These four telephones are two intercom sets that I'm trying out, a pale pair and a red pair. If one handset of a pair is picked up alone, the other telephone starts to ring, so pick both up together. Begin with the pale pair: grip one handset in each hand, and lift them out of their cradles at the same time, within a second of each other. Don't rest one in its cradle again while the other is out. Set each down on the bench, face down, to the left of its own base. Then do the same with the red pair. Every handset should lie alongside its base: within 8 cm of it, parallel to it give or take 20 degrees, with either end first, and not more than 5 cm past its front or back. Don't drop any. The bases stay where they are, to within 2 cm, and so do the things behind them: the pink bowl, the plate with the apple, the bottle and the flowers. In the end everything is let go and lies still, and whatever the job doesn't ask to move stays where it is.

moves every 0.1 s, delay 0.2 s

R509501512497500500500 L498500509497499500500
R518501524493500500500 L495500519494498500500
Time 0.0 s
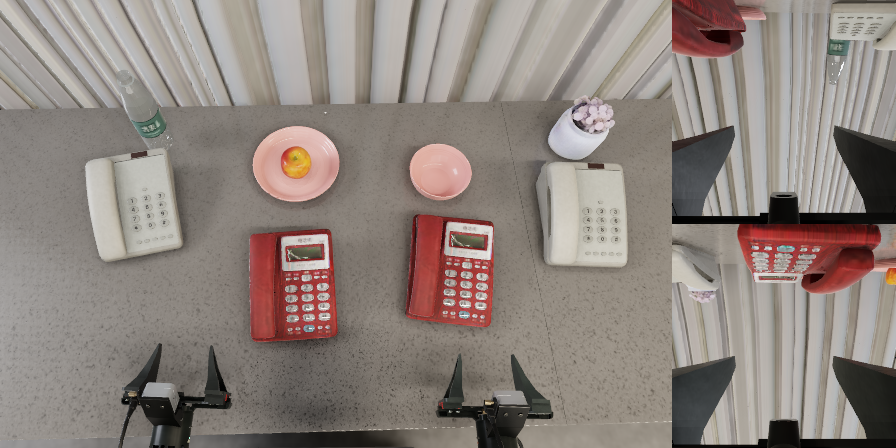C567 R559691273503507600400501503084 L437692279505500600400502505084

R521495531494499500500 L494495524494498500500
R512488523 L496486517
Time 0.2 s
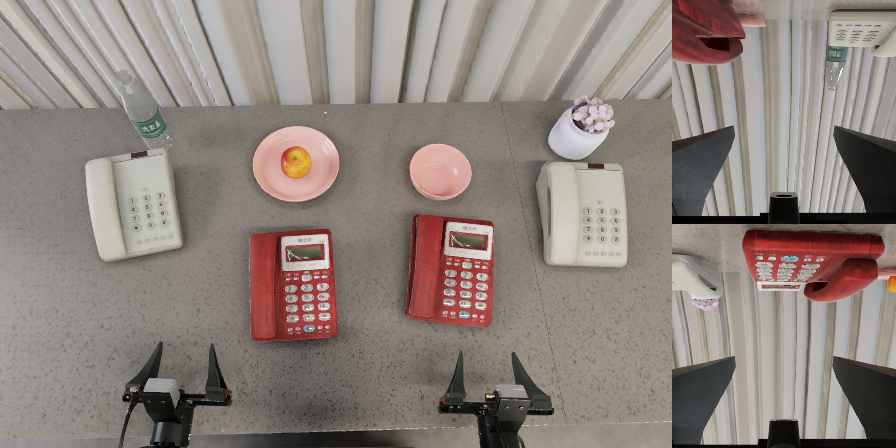C567 R563694277505517598400501505084 L436696282504509600400502504084

R514490523499499499500 L497487517500500500500
R518493527496499500500 L497492521497500500500
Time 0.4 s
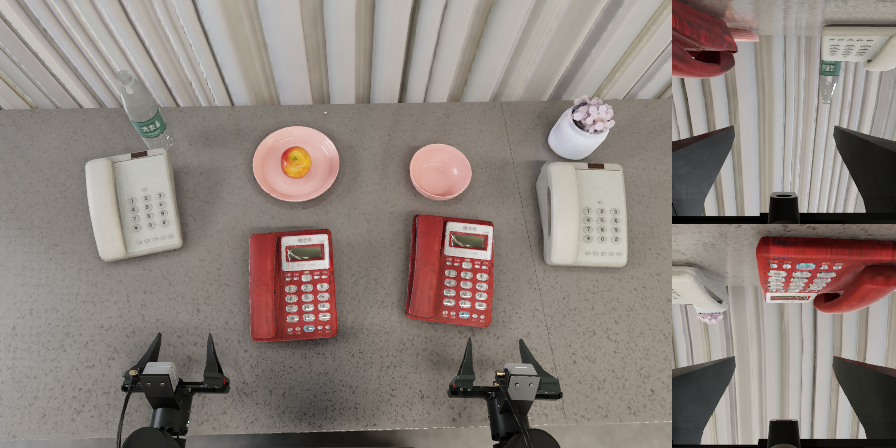C567 R566693282504519598400500504084 L434694286502511599400503501084

R523494532494500500500 L496493525495499500500
R515495522496499499500 L497492518
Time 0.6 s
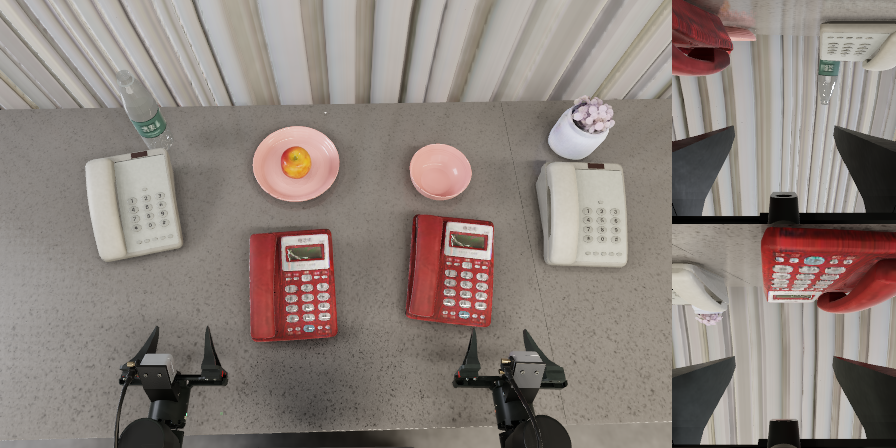C567 R569693287504523597400500504084 L433694289501514599400503501084

R515496522496499499500 L496492518497499501500
R519498526494499500500 L495494522495498501500
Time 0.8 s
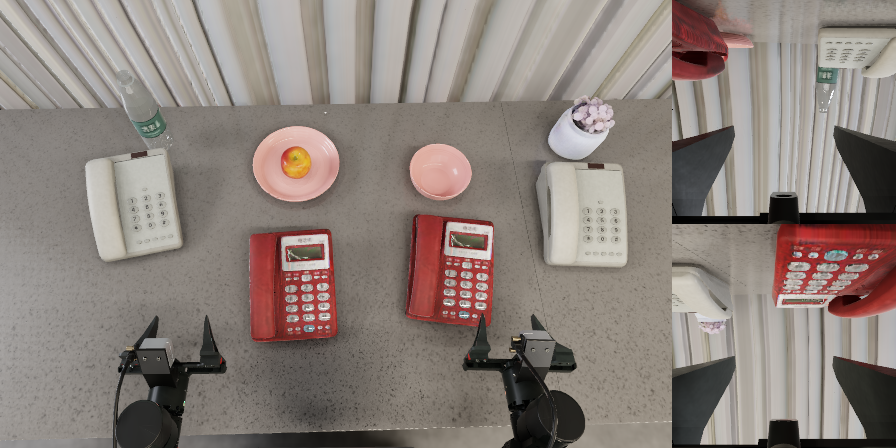C567 R573692292504527596400500504084 L432694293501517598400503500084

R523500531492500500500 L495495526494498501500
R515501521494500500500 L496498518495499501500
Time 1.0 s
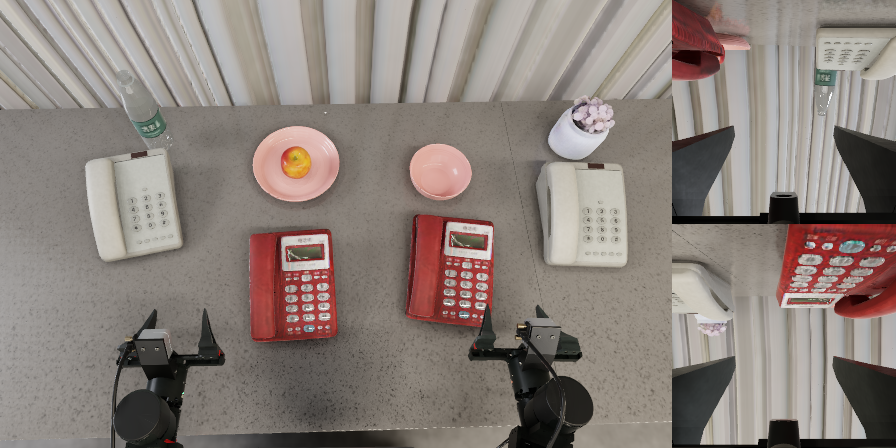C567 R576692297503530595400500503084 L432693297500521598400503500084

R515502521493499500500 L496497518495499501500
R519502525492499500500 L495497521494499501500
